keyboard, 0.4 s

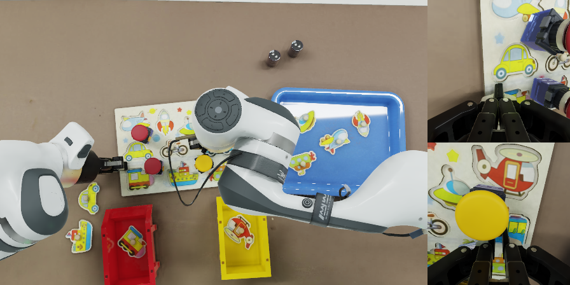R 12 838 116, 0 100 1, 98 0 20, 12. L -219 847 59, 44 90 6, 89 -44 10, 0. Camera 867, 1 99 14, 100 -1 0

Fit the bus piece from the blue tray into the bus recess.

R> d1 x12 L> x1
